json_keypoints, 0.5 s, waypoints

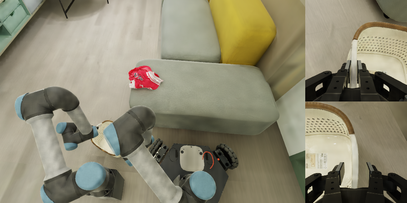R 281 184 173, 25 -3 -97, -44 -89 -9, 36. L 413 449 163, 38 -52 -76, -42 -83 37, 10. Camera -110 -14 1433, 54 2 -84, 7 -100 3
{"right": {"points": [250.5, 187.7, 288.6, 293.4, 209.2, 175.1, 268.8, 159.1, 170.1]}, "left": {"points": [367.1, 512.2, 254.2, 406.8, 436.9, 168.3, 419.1, 461.7, 157.4]}}

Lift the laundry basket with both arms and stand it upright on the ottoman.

{"right": {"points": [250.4, 187.4, 296.5, 285.5, 192.8, 181.4, 276.7, 175.0, 179.6]}, "left": {"points": [367.1, 512.3, 254.2, 408.8, 441.1, 166.4, 417.1, 457.8, 159.1]}}
